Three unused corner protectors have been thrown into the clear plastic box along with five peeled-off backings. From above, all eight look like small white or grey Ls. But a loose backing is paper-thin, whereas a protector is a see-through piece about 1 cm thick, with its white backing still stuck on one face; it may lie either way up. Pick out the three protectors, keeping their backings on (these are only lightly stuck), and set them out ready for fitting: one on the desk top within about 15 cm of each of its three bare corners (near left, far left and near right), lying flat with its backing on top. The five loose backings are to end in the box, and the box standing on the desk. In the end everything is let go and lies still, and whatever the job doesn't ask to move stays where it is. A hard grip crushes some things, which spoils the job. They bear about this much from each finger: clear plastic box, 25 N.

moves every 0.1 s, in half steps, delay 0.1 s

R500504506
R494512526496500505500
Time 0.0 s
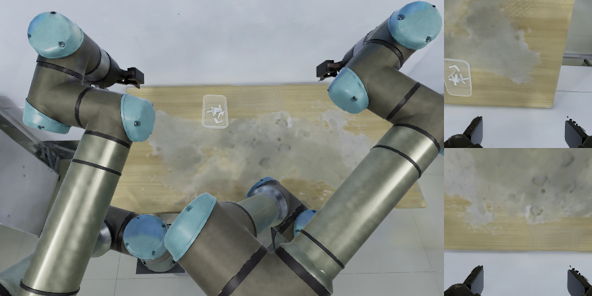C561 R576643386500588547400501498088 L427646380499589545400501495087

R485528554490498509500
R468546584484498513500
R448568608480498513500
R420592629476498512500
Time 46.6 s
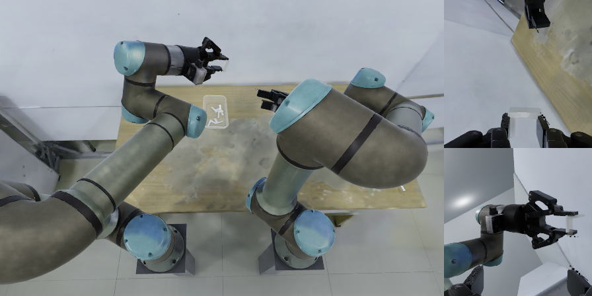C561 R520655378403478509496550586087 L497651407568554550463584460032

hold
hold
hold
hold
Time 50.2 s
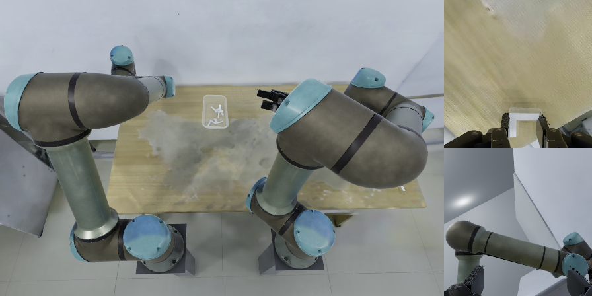C561 R520655378403478509496550586087 L394742444480596517442502419032

L501506498
L500506500
L500506500
L500506500
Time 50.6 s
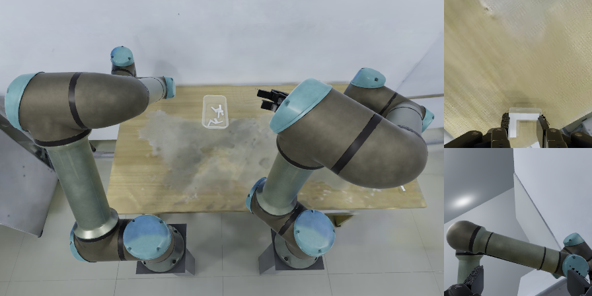C561 R520655378403478509496550586087 L394743443480596516442502419032

L500506500
L500506500
hold
hold
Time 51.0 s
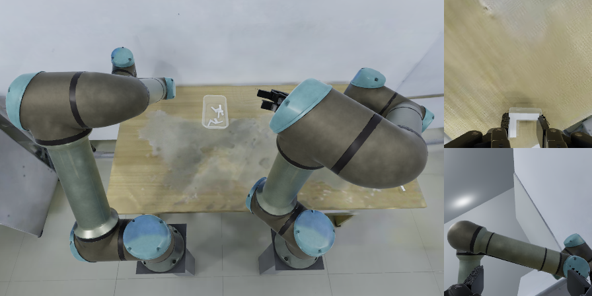C561 R520655378403478509496550586087 L394744443480596517442502419032

hold
hold
L500500500500500500524
L500500500500500500524
L500500500500500500524
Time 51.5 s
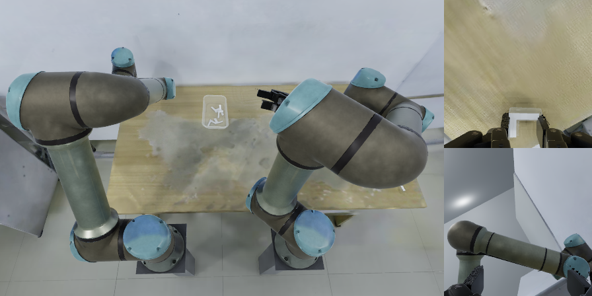C561 R520655378403478509496550586087 L394744443480596517442502419035

L500500500500500500518
L500500500500500500505
hold
hold
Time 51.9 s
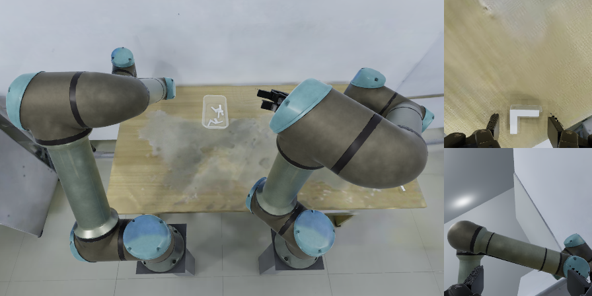C561 R520655378403478509496550586087 L394744443480596516442502419055

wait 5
L501490498
L503480497
L503472497
L504470500
L502468501
L501466503
